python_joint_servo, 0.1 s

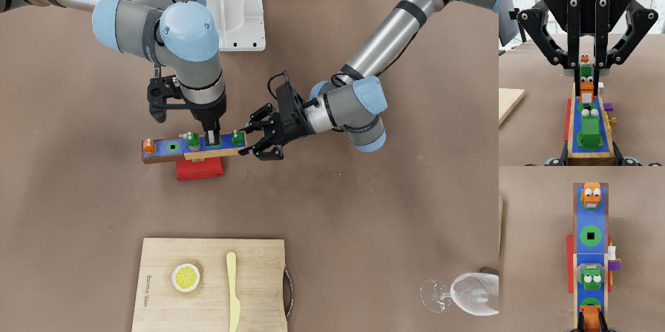R joints 35 -39 86 -95 114 -209, 491 -26 149, 1 6 -100, -100 -6 -1, 18. L joints -36 -131 -55 -192 -119 -10, 484 37 98, 6 -86 -51, -100 -7 -1, 49. Camera 848 10 803, -39 5 -92, 5 100 4
right.servo_j([0.616, -0.677, 1.498, -1.655, 1.993, -3.646])
right.gripper.move(0.018)
left.servo_j([-0.622, -2.287, -0.956, -3.348, -2.079, -0.178])
left.gripper.move(0.049)

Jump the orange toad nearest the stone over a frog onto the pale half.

right.servo_j([0.612, -0.679, 1.489, -1.647, 1.991, -3.644])
right.gripper.move(0.000)
left.gripper.move(0.009)
